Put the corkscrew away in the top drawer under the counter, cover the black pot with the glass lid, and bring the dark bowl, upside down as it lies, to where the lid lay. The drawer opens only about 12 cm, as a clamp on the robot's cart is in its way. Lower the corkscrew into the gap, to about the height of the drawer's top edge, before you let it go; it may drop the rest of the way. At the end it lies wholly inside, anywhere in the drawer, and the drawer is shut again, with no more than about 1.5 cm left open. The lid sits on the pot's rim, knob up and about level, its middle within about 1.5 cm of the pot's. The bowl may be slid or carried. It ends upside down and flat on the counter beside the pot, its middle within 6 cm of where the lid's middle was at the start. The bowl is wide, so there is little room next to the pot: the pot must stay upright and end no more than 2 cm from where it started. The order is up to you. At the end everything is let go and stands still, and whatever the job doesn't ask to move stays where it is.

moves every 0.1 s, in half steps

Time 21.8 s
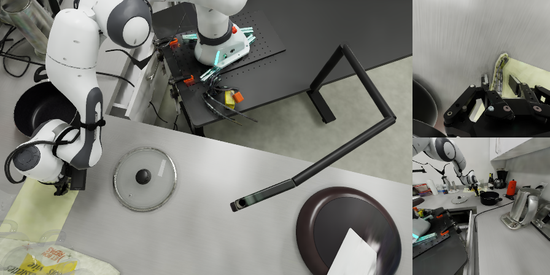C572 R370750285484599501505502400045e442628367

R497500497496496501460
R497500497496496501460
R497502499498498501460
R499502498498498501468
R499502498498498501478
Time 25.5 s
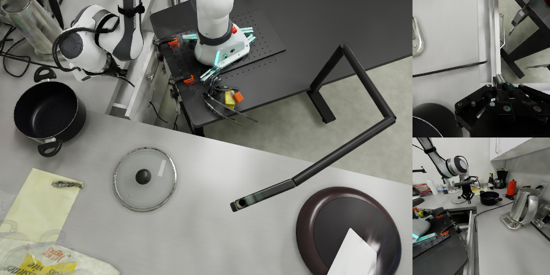C572 R414724387499593537597510476000e472572408

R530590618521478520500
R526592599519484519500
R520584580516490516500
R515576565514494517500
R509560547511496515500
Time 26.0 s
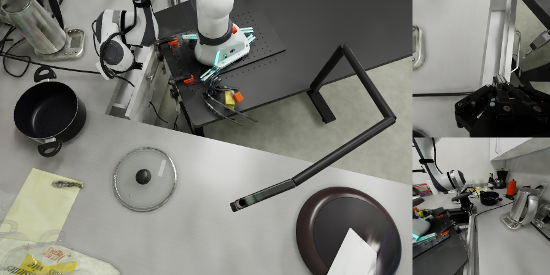C572 R418740406485587547597522490000e460578410

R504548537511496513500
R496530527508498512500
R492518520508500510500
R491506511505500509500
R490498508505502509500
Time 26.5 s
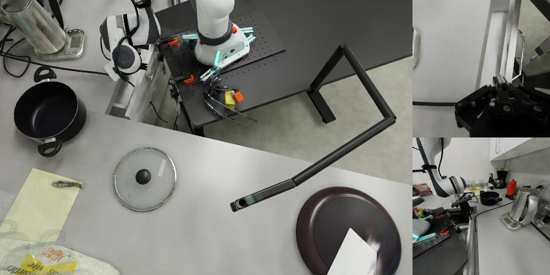C572 R419747410481585549597525494000e454582409

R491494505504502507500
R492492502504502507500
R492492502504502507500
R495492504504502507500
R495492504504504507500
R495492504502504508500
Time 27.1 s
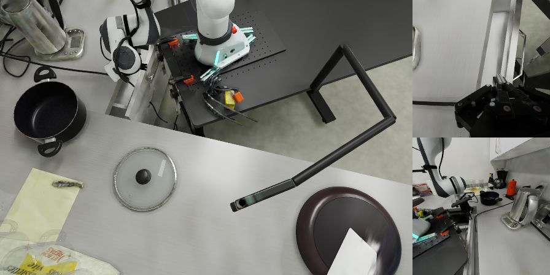C572 R419747410480585549596526494000e454583409

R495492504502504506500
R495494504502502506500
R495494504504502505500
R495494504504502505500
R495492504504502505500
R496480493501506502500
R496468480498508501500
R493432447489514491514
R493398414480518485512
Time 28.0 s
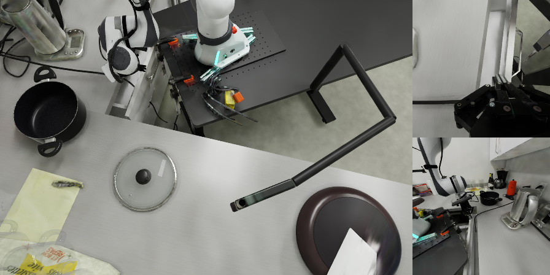C572 R419745406486587548597522489007e456581409

R489364388473520482519
R487344382470522480509
R487346378469526483518
R489354375470530485510
R484378366473538490516
